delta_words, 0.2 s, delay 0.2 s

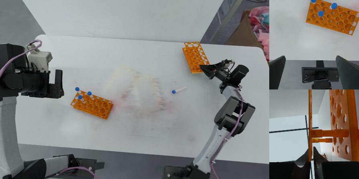R 406 736 511, -63 8 77, 2 100 -9, 4. L -325 532 247, 1 88 48, 100 3 -8, 87. Camera 854, 1 90 44, 100 -1 0

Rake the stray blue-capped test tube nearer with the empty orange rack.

R right 3 down 27 away 7 tipleft 1 close 4 L tipaway 0
